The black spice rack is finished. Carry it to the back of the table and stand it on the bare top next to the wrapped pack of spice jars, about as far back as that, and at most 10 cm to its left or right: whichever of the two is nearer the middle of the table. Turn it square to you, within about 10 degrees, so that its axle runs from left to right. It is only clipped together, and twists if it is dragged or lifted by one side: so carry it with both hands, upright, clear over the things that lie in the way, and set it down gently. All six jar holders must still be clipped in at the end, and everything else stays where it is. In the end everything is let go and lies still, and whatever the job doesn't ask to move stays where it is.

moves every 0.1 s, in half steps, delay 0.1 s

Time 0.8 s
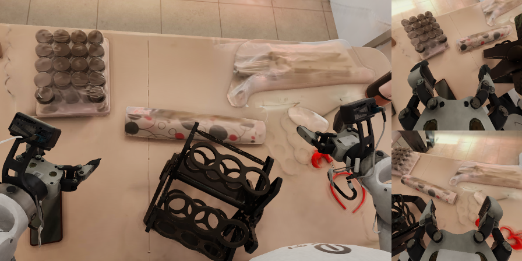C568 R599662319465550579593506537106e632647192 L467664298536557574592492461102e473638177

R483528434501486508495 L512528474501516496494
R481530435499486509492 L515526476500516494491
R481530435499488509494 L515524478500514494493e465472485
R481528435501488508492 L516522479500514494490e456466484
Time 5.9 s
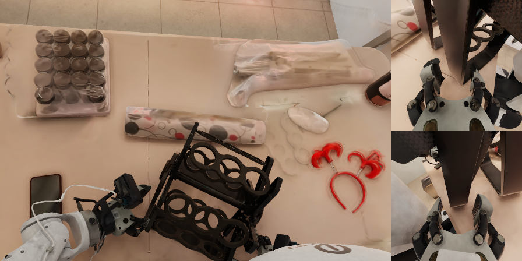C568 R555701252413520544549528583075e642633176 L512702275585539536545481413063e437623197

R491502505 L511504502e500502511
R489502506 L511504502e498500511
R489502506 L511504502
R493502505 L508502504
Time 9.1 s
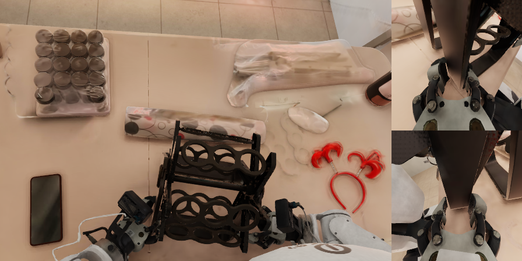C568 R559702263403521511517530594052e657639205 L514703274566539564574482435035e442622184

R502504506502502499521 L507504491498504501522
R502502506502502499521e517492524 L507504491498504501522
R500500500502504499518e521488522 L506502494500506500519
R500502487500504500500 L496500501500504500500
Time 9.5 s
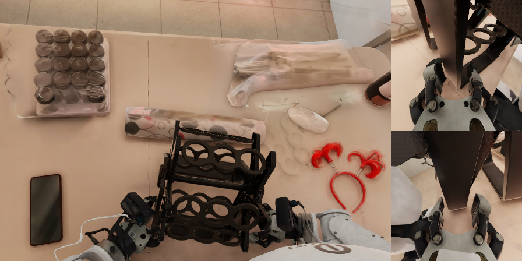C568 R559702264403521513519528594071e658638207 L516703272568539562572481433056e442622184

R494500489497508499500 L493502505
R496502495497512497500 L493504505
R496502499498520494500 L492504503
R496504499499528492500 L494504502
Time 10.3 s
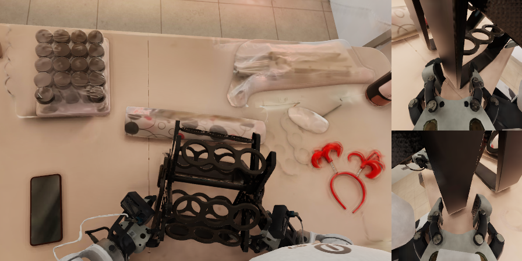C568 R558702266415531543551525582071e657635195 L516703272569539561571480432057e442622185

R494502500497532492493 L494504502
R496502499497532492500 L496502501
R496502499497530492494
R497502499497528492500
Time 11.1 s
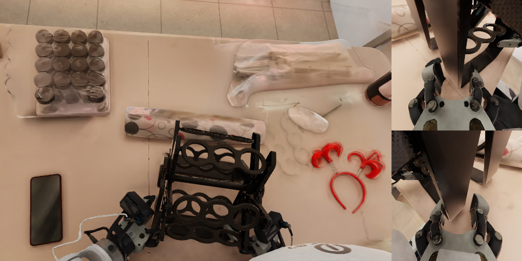C568 R557703268437538568577520561049e649634183 L516704272569539561571481432045e442622185

R501502496500500500460 L500500500500500500460
R501502496500500500460 L502498499500502500464
R499502496500500500460 L502498499500502500464
R499502496500500500460 L502498499500502500464
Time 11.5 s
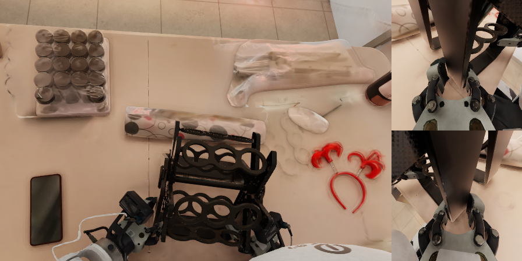C568 R557703268437538568577520560043e649634183 L515704273569540561571481432038e442622185

R501492496 L502488499
R501480496 L502478499
R500454500 L503452501
R499432503 L501430504
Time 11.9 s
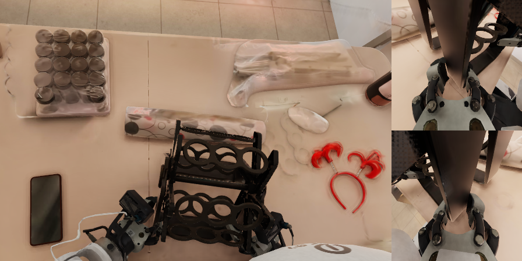C568 R557699268437539568577520560043e650633182 L515700273569540560571481432038e440619185

R499438509 L501434508
R498452513 L500450513502498499490e492480490
R499476509 L503474508e500494489
R499490503 L503488503
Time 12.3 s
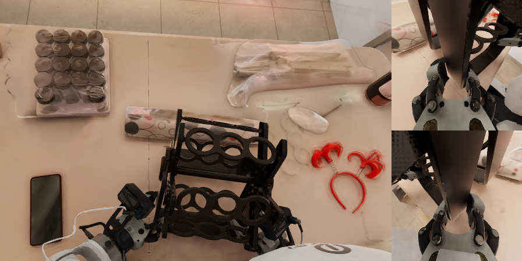C568 R557690269437539568577520560043e653630182 L515691274568540561571481433038e437614184

R500498500 L504496499
R500498500 L504496501
L503496501
L503496501
L504496501
L504496501
L503496501
L503496501
L503496501
L503496501
L503496501
R499488509500498500490 L501484508
R498478518 L500474517
R494466536500496500490 L497462533502498499490
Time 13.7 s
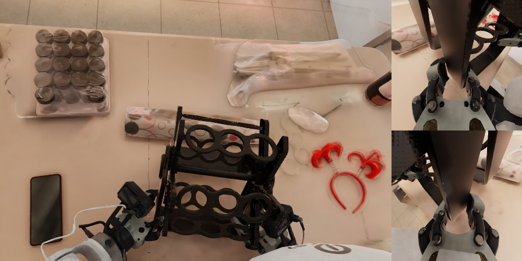C568 R557688271437539567577520560043e653630183 L515689275568540561572481433037e436614184

R492462549500494500490 L494458544
R492462562502494499490 L494458555503496501490
R492468567502494499490 L493464560
R490478569 L492472562502496499490
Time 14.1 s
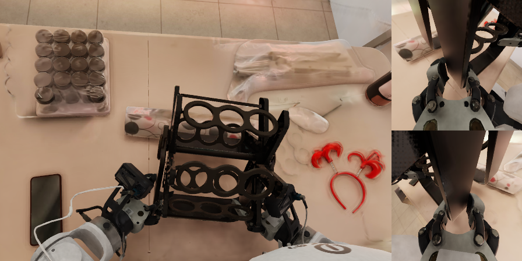C568 R556681280435539565575520563043e653634188 L513682284566541563574480435037e435614186

R491482571503496501490 L493476564
R491490571500494500490 L493486564502496499490
R490494574 L493492564502496499490e520540521
R490498574500496500490 L492494567502496499490e523540524
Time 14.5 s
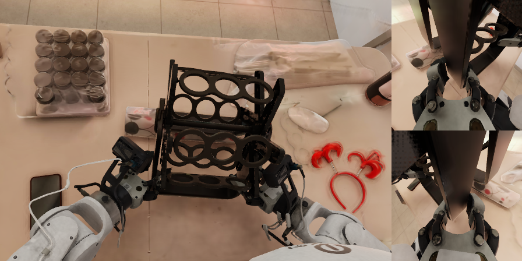C568 R554678296432539562572520566044e649642198 L511679298564540565576481438037e437620192

R490500574501496502490 L492494567502496499490
R491500575502496499490 L494494566502496499490
R490500574500496500490 L494496566502496499490
R490500574500496500490 L494496566502496499490
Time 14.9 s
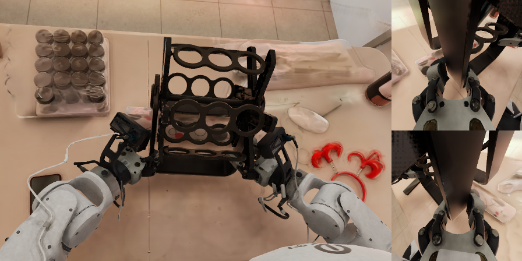C568 R552678308431539561571520568044e645647208 L509679309562540567577481440037e440626197

R490500574 L492496567502496499490
R490500574500496500490 L492494567
R490500574 L492496567502496499490
R490500574500496500490 L492494567
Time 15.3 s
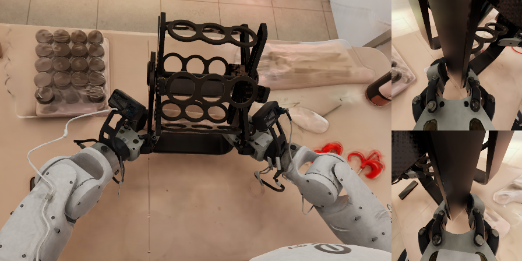C568 R550678322429538559569520570044e640650220 L507679322560540569579481442037e444631206

R490500574 L492496567500496500490
R490500574500496500490 L492496568e527522548
R490500574 L492496568502496499490e528522549
R488498574e460498561 L490494569
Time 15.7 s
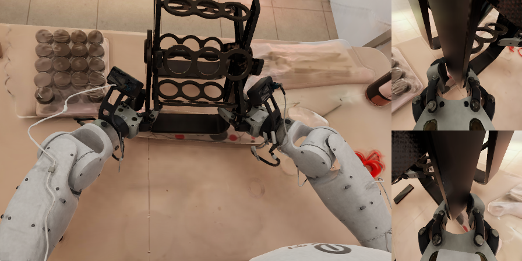C568 R548678336427538557567520572043e635651232 L506679335559540570580481444037e448636215

R487498572500498500490e460494561 L490494569
R490500574 L490496569500498500490
R490500574498498501490 L492496568
R489512570 L492510567
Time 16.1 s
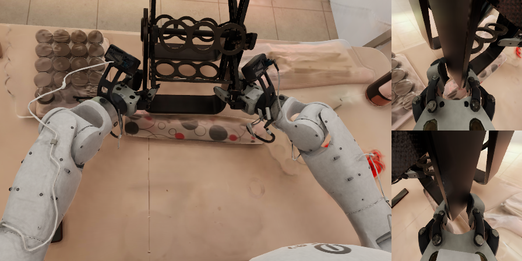C568 R545679352426538556565520573043e627649245 L503680350557540571582481445037e453637227

R490522567500498500490 L491520565502498499490
R492542556 L493538553
R493552547 L494548544
R495562529 L497558527
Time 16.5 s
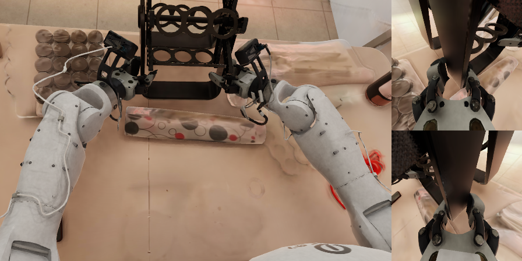C568 R544684362426537555565520574043e621645255 L501685360557539572582481446037e458637237

R499566515 L499562515
R500564506 L502560506
R503558501 L503552501
R502544499 L502540499
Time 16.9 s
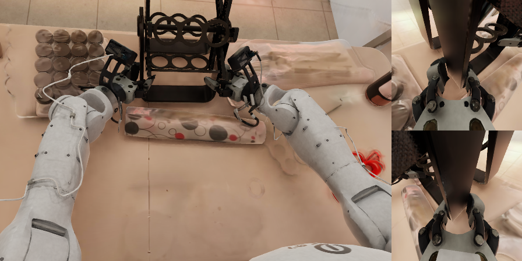C568 R543698365425537555565520574043e616642261 L501699362557540572582481446037e464637244

R501536497 L501532497
R500526500 L500520500
R501518502 L501514502
R501510504 L501506504
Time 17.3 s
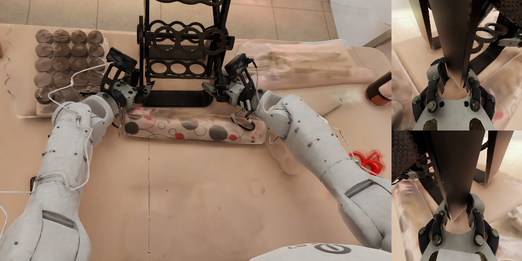C568 R543702365425537555565520574043e613640264 L501703362557539573582481446037e466637247

R502510499 L502504499
R503508497497500497523 L503502497498500501526
R503506497497500497523 L503500497498500501526
R506502494497500499519 L497498492500500500522
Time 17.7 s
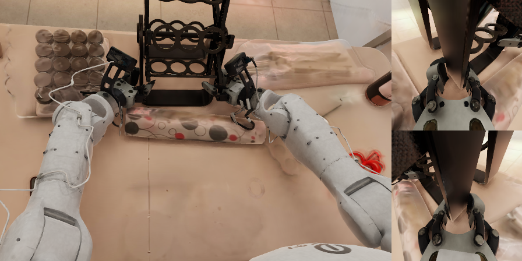C568 R543702365425538555564520574061e613640264 L502703362557539572582481446057e466637247

R513502489 L489500487501500502506
R526498482 L479498476
R534494475 L472490468
R544488470 L463484460
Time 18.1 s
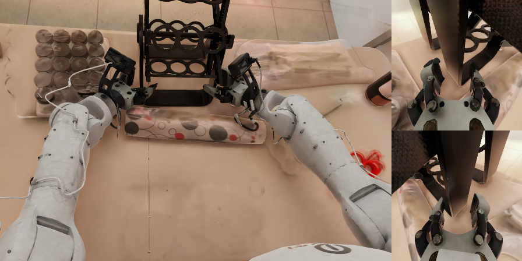C568 R546700363425538555564520574064e617642260 L500701360557538572582481445062e463638243

R551484463 L461480455e466508440
R554478466 L457476456e466504440
R553474469 L456470458
R551466476 L455462467
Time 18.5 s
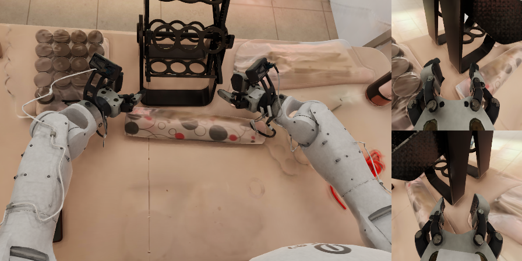C568 R557694356425538555564520574064e629646250 L491694351557538573582481446062e455638232

R548462481 L457458473
R545454488 L459452479
R541452490e526500476 L462448484
R542444494e524498479 L461442486
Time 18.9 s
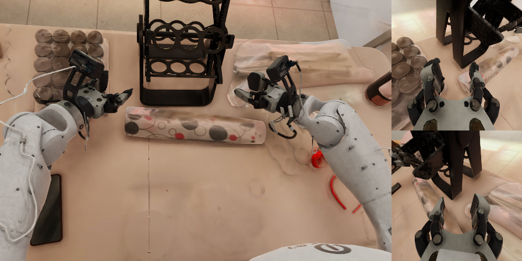C568 R565683354426538555565520574064e637646245 L483684347557539573582481446062e448634225

R540440494 L460438489
R535450496 L467450490
R527464497 L474462492
R514486497 L487484494
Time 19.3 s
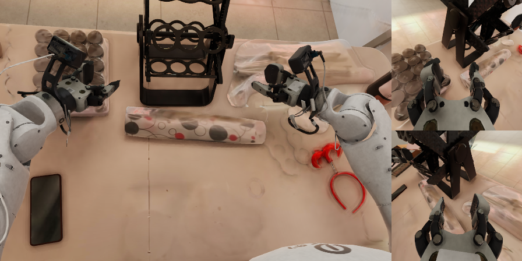C568 R571673353425538555565520574064e641646243 L477673346557538573582481446062e443631222

R506500498 L495498498
R501510497 L499506496
R501510497 L497506497
R501510497 L497508497
R501510497 L497506497e506506498
R501510497 L497506497
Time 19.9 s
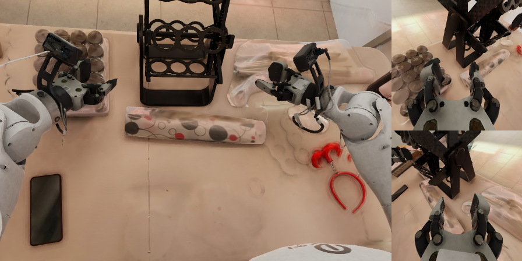C568 R573671353426537555565520574064e642645242 L476671345557539573582482445062e442630221

R501508497 L499506498
R501504497 L499508498
L499508498
L499506498
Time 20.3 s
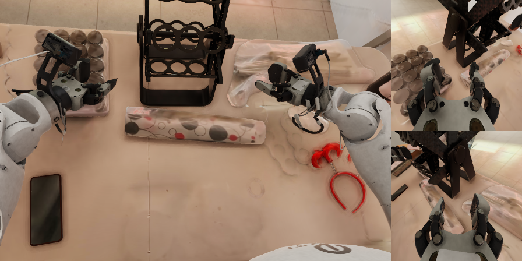C568 R573672353426538555565520574064e642645242 L476671345557539573582482446062e442630221

L499506498
L499506498
L499506498
L499506498
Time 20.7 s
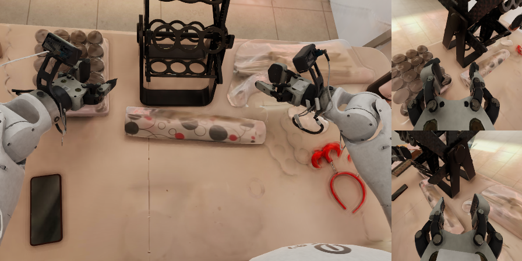C568 R573672353426538555565520573064e642645242 L476671345557539573582482446062e442630221

L499506498
L499504498
hold
hold
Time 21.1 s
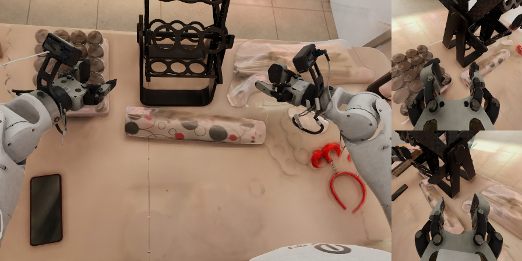C568 R573672353426538555565520573064e642645242 L476672345557539573582482446062e442631221

hold
hold
hold
hold
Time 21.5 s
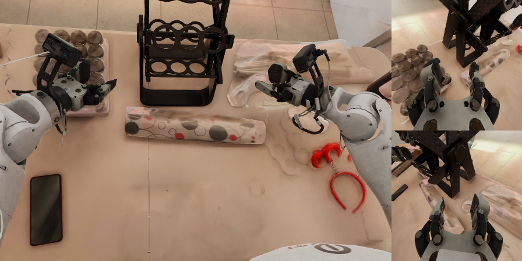C568 R573672353426538555565520573064e642645242 L476672345557539572582482446062e442631221

done
